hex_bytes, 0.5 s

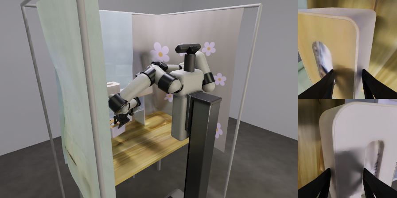R -39 365 1313, -36 90 24, -64 -43 64, 45. L -223 615 1140, -45 87 20, 71 48 -51, 39. Camera 795, 0 34 94, 100 0 0

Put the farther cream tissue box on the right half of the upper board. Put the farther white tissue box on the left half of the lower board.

864A4785580E7FB8019308F55E757B83A8E59B6A46
